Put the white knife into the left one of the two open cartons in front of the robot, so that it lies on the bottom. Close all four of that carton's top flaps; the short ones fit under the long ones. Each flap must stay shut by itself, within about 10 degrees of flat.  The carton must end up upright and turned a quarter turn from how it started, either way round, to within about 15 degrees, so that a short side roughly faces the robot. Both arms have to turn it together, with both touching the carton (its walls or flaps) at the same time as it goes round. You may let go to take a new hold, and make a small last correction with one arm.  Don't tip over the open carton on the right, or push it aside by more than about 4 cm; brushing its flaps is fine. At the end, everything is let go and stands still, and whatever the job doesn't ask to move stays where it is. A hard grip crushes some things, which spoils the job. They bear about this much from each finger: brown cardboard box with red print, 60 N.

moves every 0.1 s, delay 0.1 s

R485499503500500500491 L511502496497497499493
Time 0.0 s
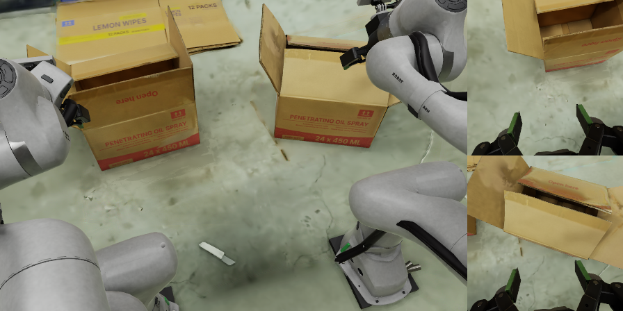C554 R582673447487586549596498529088e611632298 L401674395486588546596500528088e460631256

R471499507500500500491 L522504492493494498493
R461498510499500500494 L530504489491492498495
R464498510499500500492 L528503490492492498493
R465497509499500500492 L526505490492492498492
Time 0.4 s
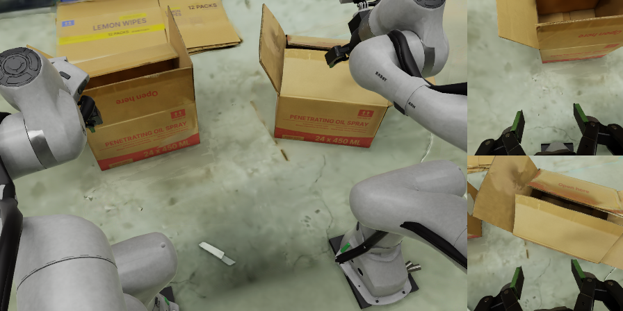C554 R570673449487587548596498529078e611627303 L410675391485592537593501536080e463632256

R464498508500500500492 L527505490492492498494
R464499509500500500490 L527505490492493498493
R465498509500500500491 L527505490492493498493
R464498508499500500494 L527506490492492498500
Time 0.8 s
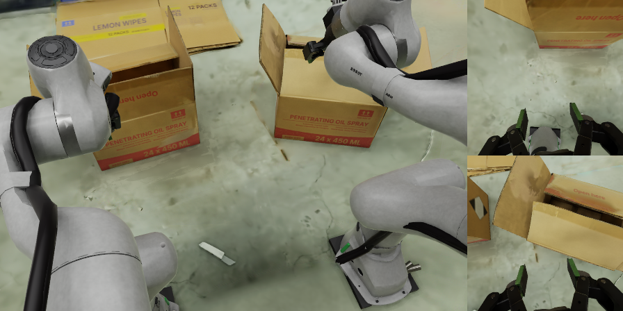C554 R556672453487587548595498530064e608621310 L421678387484596524589503546068e465633257

R464497509499500500492 L527508491492493497495
R464498509499500500492 L527510492492493496495
R464498509499500500494 L527511492492493496500
R464498509500499500491 L528513492492493496496
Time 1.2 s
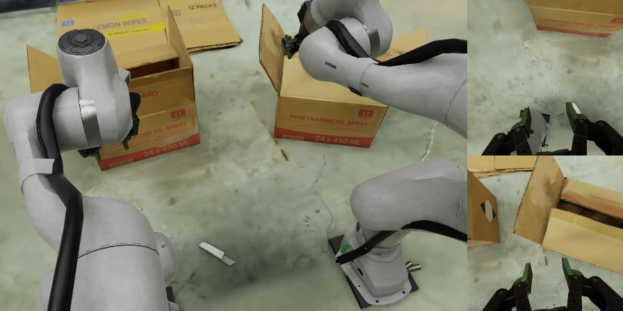C554 R542671456487588546595498530053e603614319 L431682382487598511583505555061e467631259

R464498509500500500491 L528515491492494495500
R465499509499500500494 L526518491493494494500
R465498509499500500492 L525519492493494494500
R465497510500500500492 L525521492493494494500
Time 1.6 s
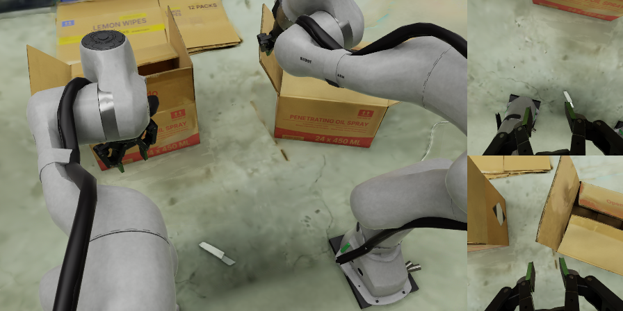C554 R527671460486588545595499531044e598610328 L442688378493600499578506562057e467629261

R465498509500500500492 L525522493493494494500
R465498509500500500490 L524522493494495494500
R466498511500500500491 L523523493495495493500
R465498510500500499494 L522524493495495493500
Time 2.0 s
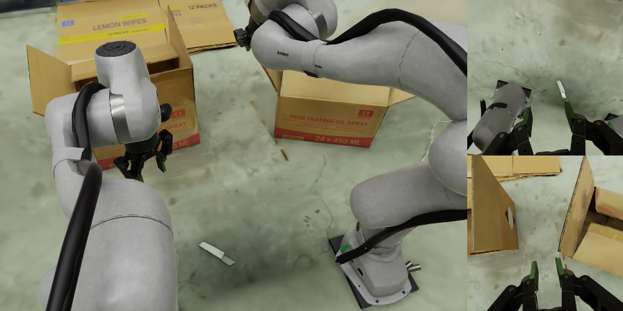C554 R512670463486588545595499531030e592607338 L452697375503599490573505568057e466626263

R464498509499500499492 L521525493495495493496
R465497509499501500492 L521525494495495493500
R466497510499501500494 L521525494495496493500
R465500509500500499492 L520526495495496493500
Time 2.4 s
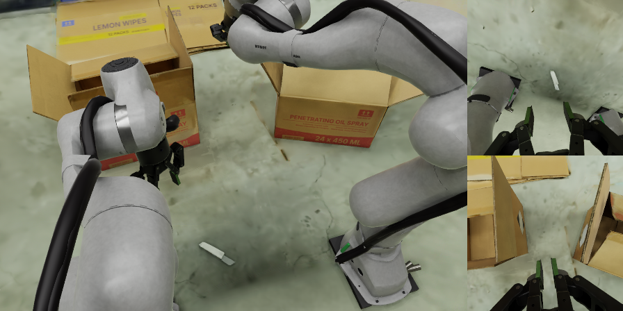C554 R498670467486589544595500531018e586605349 L461707371514597482569503572052e464624265

R464500508500500499492 L520527495495496493500
R465500509500500500494 L519527495496496492500
R466502508499500500494 L520527494496495493500
R465505507499500499494 L520526494496495493500
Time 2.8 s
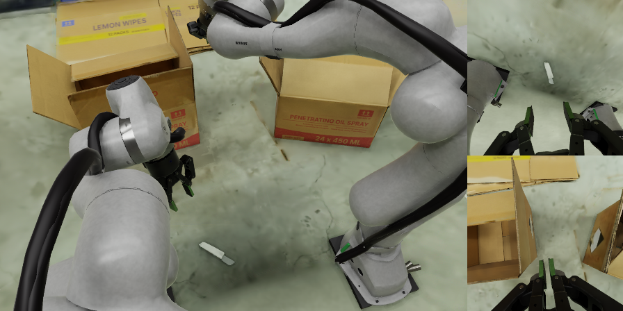C554 R483670470486589544595500532009e581605362 L468718369526594477564501576052e462620270

R464507506 L520526494495496493500
R465509505 L518526495496497493500e499488521
R467512504 L516527496496497494500e500488522
R467513503 L515527495497496494500
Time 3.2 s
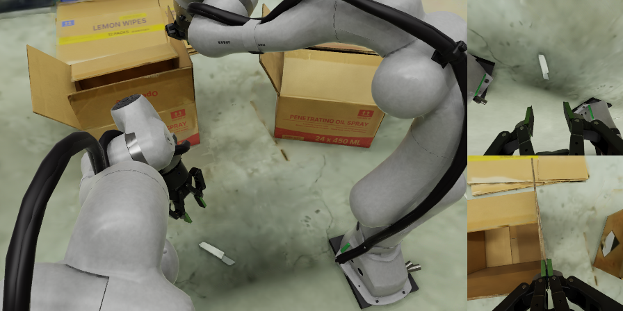C554 R469674473486589543595499532004e576608375 L476728366536589472560501580052e459615277

R468516502499500500490 L514527495497497495500
R470518501 L513528495498498495500
R471519501 L514527495498498496500
R470520500 L510528494498498496500
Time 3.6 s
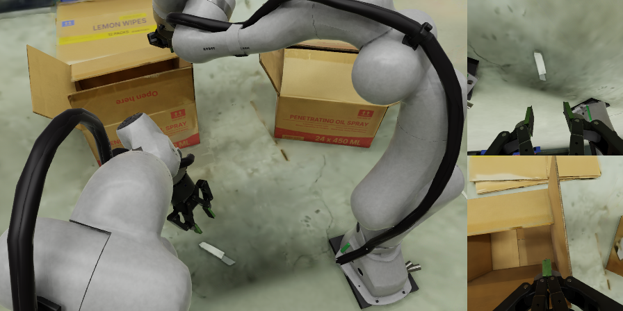C554 R456681473486590542595500532000e569613386 L482739363544585470557500582052e458610288

R471521501 L508528494498498498500
R473522502 L508527495499498498500
R478525505 L507528495
R483525506 L504528494
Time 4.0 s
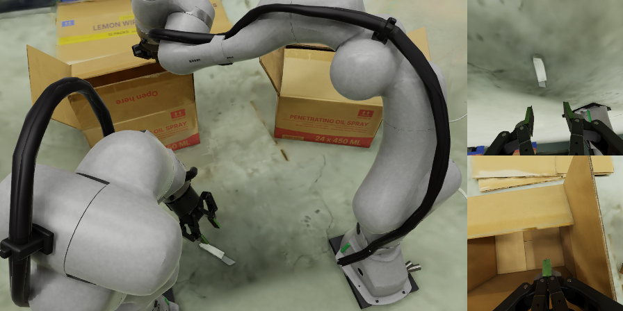C554 R445691473486590542595500532000e562620393 L485750361548582469554500584052e455606302

R487523507 L502525495
R491513504 L502515498
R495510504 L502512499
R497510505 L502512498
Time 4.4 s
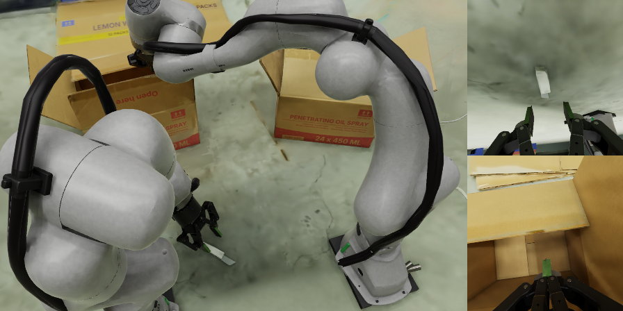C554 R441699475487590542595499532000e557625397 L486758359548582469554500584052e452605315

R497514506 L502514497
R497512505 L502511498
R498507503 L502508499
R498505502 L501507499
